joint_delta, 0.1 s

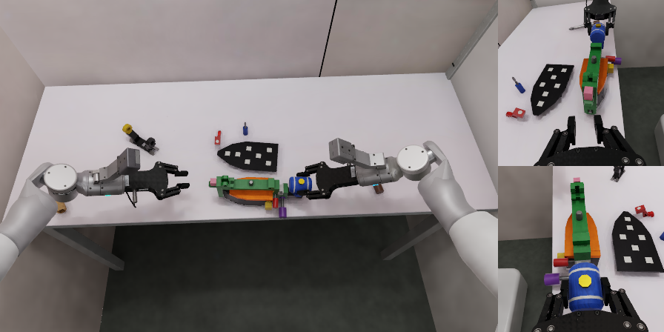R joints 64 41 -82 -54 50 -14 65, 506 -132 94, 6 87 -49, 100 -3 7, 40. L joints -71 53 98 -64 -64 -22 -55, 504 160 125, 21 -90 -37, -98 -18 -11, 24. Camera 147 -7 867, 47 1 -88, 0 -100 -1

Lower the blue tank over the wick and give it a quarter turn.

R488526501455505519453460 L500500500500500500500501
